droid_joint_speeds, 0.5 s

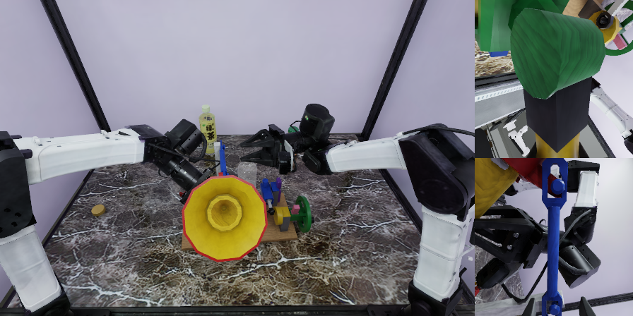R joints 34 111 70 50 -76 -69, 294 -22 273, -32 95 5, 22 2 98, 35. L joints -43 102 81 -47 51 -80, 201 34 178, -36 -74 -58, 57 -66 49, 29. Camera -171 -6 653, 76 1 -65, 0 -100 -1

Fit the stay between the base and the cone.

[0.00, 0.00, 0.00, 0.00, 0.00, 0.00, 0.63, -0.07, -0.10, -0.12, 0.14, -0.18, 0.01, 0.83]
